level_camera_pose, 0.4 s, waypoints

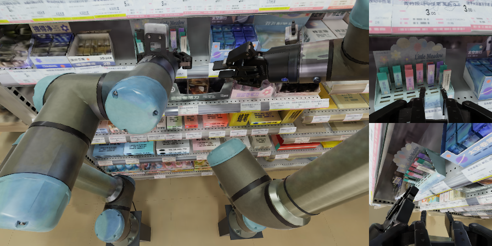R 91 310 371, -82 42 39, 50 86 11, 32. L -43 308 440, 9 37 93, 99 0 -10, 25. Camera 1625, -1 83 56, 100 1 0
R523578343418542539550586511032 L489577360509537593599500490025

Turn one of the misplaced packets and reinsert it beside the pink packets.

R532576336409535523536593499032 L501577360486531594599500515025
